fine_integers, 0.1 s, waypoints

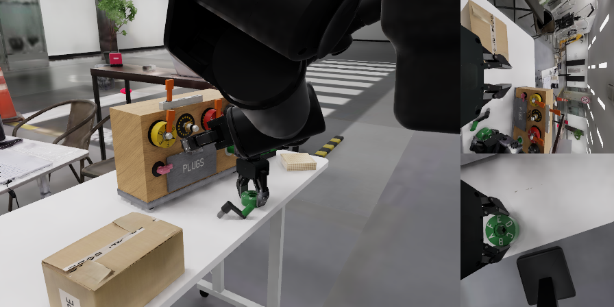R 393 -50 16, -1 0 -100, -96 27 1, 66. L 339 247 274, 91 -1 -42, -1 -100 0, 34. Camera -128 780 500, 55 -76 -33, -81 -58 0
39350,-4984,1597,18983,-24935,-133,6613,33921,24743,27416,26437,-158,16911,3439

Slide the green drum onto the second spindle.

39355,-5011,3030,19113,-24928,23,5720,33931,24769,27381,26409,-135,16911,3466
